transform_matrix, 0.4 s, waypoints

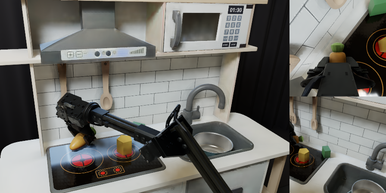R 457 195 96, 42 -29 -86, -80 -56 -21, 36. Camera -185 331 480, 83 -42 -38, -44 -90 4
matrix: 0.421 -0.803 0.421 0.457 -0.777 -0.559 -0.289 0.195 0.468 -0.205 -0.860 0.096; gripper: 0.036

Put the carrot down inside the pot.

matrix: 0.546 -0.752 0.369 0.421 -0.721 -0.646 -0.249 0.067 0.426 -0.130 -0.895 0.147; gripper: 0.000
